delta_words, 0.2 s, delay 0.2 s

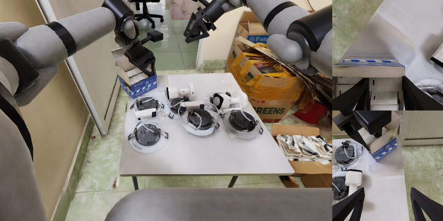R 78 243 607, -70 71 -5, -1 5 100, 60. L -69 350 557, 32 91 28, 65 0 -76, 42. Base. Camera 439, 0 72 69, 100 0 0

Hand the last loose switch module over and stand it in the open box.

R right 0 open 1 L right 3 tipaway 0 open 15 B500500500
